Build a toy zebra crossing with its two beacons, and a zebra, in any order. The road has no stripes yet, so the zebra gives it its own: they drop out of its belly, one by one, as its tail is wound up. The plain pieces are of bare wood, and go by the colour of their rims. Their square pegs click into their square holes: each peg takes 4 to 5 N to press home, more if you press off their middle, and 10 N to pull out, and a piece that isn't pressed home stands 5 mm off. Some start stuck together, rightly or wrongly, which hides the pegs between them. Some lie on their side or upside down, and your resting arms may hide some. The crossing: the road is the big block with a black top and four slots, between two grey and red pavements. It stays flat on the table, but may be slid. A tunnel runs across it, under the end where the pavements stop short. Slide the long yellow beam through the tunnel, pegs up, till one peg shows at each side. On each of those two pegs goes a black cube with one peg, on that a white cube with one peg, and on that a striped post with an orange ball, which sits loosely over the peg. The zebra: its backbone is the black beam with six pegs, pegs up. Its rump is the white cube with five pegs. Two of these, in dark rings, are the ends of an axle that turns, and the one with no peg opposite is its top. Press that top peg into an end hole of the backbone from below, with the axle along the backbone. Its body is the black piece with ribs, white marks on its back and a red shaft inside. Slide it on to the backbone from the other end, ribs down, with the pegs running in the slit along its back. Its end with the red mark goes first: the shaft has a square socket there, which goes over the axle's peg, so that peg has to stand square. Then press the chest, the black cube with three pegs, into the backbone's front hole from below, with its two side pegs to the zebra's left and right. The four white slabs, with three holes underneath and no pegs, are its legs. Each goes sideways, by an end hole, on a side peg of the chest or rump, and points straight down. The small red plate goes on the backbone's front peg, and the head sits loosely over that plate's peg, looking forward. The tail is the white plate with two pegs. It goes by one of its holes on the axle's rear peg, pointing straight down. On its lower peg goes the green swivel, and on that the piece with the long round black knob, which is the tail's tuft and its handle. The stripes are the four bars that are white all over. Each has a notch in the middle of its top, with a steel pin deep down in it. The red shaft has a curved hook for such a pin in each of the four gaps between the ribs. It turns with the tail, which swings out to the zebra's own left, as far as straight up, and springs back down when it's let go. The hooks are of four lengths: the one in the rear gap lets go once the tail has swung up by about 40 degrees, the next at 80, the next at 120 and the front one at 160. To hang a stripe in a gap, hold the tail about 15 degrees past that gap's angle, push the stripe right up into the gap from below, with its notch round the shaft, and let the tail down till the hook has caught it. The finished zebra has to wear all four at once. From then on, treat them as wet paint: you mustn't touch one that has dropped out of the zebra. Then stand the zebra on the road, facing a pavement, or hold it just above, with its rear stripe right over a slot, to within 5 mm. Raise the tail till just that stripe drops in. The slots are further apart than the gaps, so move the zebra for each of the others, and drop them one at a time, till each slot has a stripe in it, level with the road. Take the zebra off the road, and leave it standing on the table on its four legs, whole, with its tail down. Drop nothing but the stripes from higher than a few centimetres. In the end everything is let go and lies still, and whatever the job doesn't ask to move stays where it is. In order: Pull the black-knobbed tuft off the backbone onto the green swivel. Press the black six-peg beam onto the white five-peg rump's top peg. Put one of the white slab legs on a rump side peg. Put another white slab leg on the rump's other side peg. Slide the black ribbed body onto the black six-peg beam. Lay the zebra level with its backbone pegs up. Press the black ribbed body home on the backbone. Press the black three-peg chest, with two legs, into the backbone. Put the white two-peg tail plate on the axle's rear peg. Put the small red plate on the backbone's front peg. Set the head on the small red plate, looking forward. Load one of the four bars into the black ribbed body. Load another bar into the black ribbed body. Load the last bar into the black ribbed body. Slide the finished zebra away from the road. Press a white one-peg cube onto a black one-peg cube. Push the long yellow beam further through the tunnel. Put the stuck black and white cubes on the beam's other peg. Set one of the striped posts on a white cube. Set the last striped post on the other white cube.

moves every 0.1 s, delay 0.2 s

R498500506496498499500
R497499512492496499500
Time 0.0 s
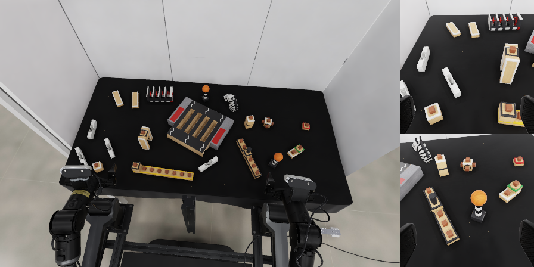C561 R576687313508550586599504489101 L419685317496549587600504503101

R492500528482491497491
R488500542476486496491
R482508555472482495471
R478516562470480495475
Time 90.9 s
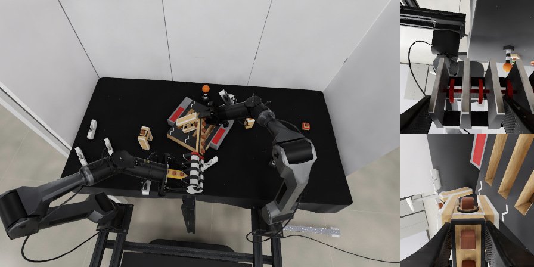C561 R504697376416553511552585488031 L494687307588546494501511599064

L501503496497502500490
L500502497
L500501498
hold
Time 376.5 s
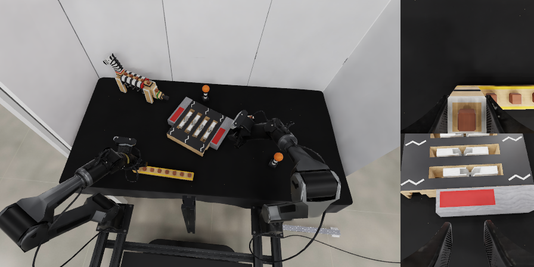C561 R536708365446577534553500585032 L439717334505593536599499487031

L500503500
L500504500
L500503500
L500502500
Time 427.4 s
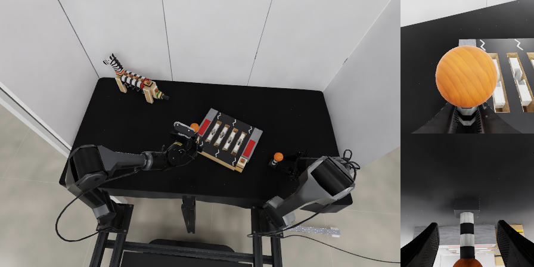C561 R591724339444576533449500414056 L499707364539550578589502454016

hold
hold
hold
hold
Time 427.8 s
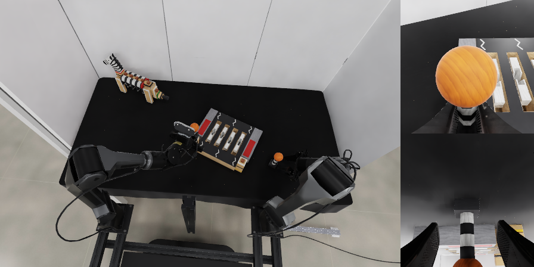C561 R591724339444576533449500414056 L499707364539551577589501454016

hold
R498502501499503500500 L501500499500500500516
R496504502499506500500 L501500499500500500516
R492509504499509500500 L500499499500500500513
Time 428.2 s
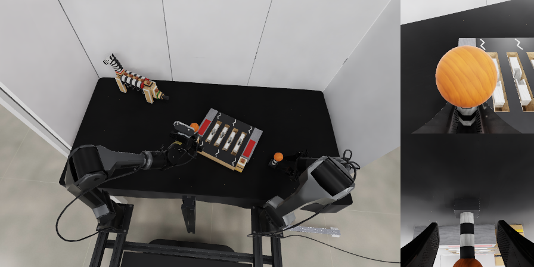C561 R591724339444576533449500414056 L499707364539551577589501454017

R489514507500511500500
R489517509500509499500 L497494495
R489517510500506499500 L495491490
R493514509500503499500 L490483481501500498500
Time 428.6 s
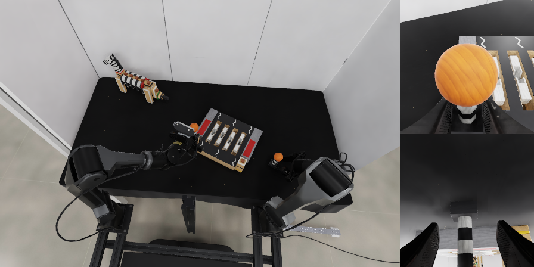C561 R587728340447576538441498420056 L499708364539552576589501454030

R495512507 L487476474502500497500
R497509504 L484459478503501490500
R497506502 L482446485505502484500
R498505501 L479430495506505477500
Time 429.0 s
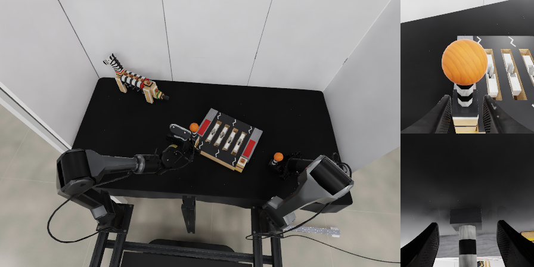C561 R586730343449576540438500421056 L495701357542550576588497453030

R498504500 L478421500506508473500
R499504500 L474425500506509477500
R499504500 L471434495506509483500
R499503500 L454441483507510491500
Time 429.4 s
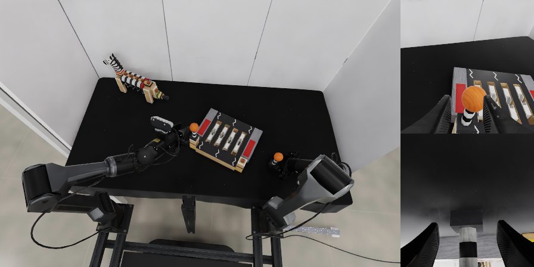C561 R585731343449576540438500421056 L487677357557532576582476448030

L465459484504505498500
L456458474504505502500
L446475468499498510500
L429487463496491517500
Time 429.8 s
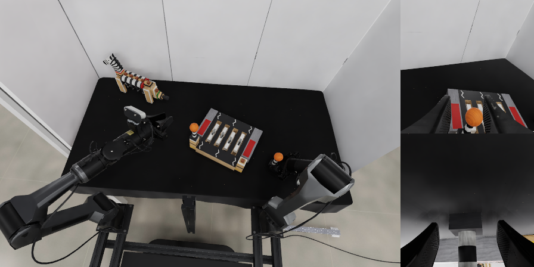C561 R585732343449576539438499421056 L474662353565523572575473440030

L422509464490482521500
L420523465486476522500
L420530467484469519500
L419534470483465518500
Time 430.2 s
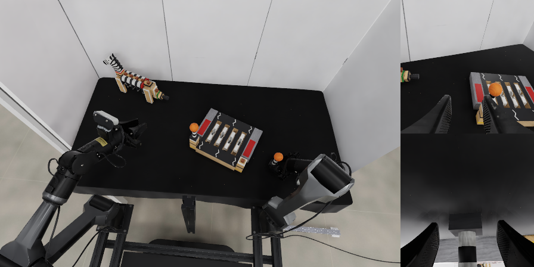C561 R585732343449576539438499421056 L450660341548540578587486453030

L431531477486467513500
L441528483489470510500
L462518492493480506500
L478512497496488503500
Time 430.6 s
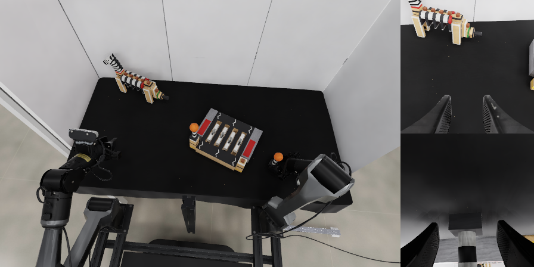C561 R585732343449576539438499421056 L427671332510559580599497490030

L490504500499495502500
L495501501
R500500500500500500460 L497500501
R500500500500500500460 L497499501
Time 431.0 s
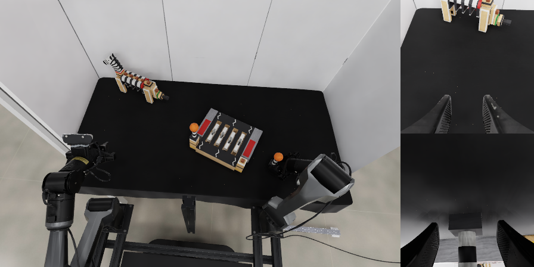C561 R585732343449576539438499421056 L422674332502562578600499498030

R500500500500500500460 L497499501
R500500500500500500470 L498499501
R500500500500500500470
R500500500500500500470
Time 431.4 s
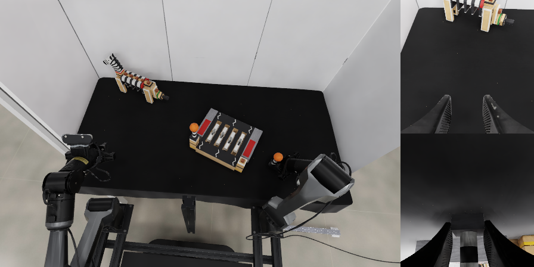C561 R585732343449576539438499421030 L421674331500562578600500500030

hold
hold
hold
hold
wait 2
